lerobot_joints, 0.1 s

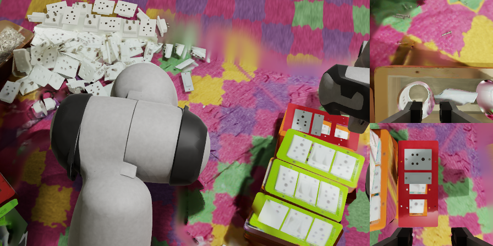R joints -16 36 11 -109 -11 145 -36, 624 -251 166, 0 0 -100, 99 -11 0, 39. L joints -7 40 8 -129 -27 169 41, 500 247 55, 1 0 -100, 49 -87 1, 18. Camera -14 59 1318, 41 6 -91, 15 -99 0
{"right_j1.pos": -15.8, "right_j2.pos": 36.4, "right_j3.pos": 10.8, "right_j4.pos": -109.4, "right_j5.pos": -11.1, "right_j6.pos": 144.7, "right_j7.pos": -36.3, "right_grip.pos": 50, "left_j1.pos": -7.5, "left_j2.pos": 39.8, "left_j3.pos": 8.1, "left_j4.pos": -129.4, "left_j5.pos": -27.1, "left_j6.pos": 168.5, "left_j7.pos": 41.4, "left_grip.pos": 23}

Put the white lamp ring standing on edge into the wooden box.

{"right_j1.pos": -15.8, "right_j2.pos": 36.4, "right_j3.pos": 10.8, "right_j4.pos": -109.4, "right_j5.pos": -11.1, "right_j6.pos": 144.7, "right_j7.pos": -36.3, "right_grip.pos": 51, "left_j1.pos": -14.1, "left_j2.pos": 29.0, "left_j3.pos": 15.5, "left_j4.pos": -134.8, "left_j5.pos": -23.3, "left_j6.pos": 161.4, "left_j7.pos": 38.0, "left_grip.pos": 23}
